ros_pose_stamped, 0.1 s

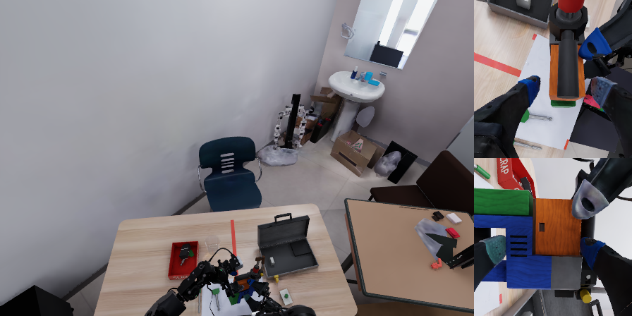R 205 -29 154, 66 75 -7, 29 -17 94, 82. L 226 3 192, 4 -64 -76, -91 -33 23, 61. Camera -103 26 1256, 70 -5 -71, -8 -100 -1
right_pose: {position: {x: 0.2047, y: -0.0287, z: 0.1543}, orientation: {x: 0.370, y: 0.630, z: 0.671, w: 0.128}}
right_gripper: {position: 0.0818}
left_pose: {position: {x: 0.2258, y: 0.0032, z: 0.1918}, orientation: {x: 0.790, y: -0.507, z: 0.203, w: 0.277}}
left_gripper: {position: 0.0607}

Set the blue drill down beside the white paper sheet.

right_pose: {position: {x: 0.2048, y: -0.0287, z: 0.1544}, orientation: {x: 0.370, y: 0.630, z: 0.671, w: 0.128}}
right_gripper: {position: 0.0648}
left_pose: {position: {x: 0.2258, y: -0.0111, z: 0.1760}, orientation: {x: 0.789, y: -0.508, z: 0.202, w: 0.280}}
left_gripper: {position: 0.0617}
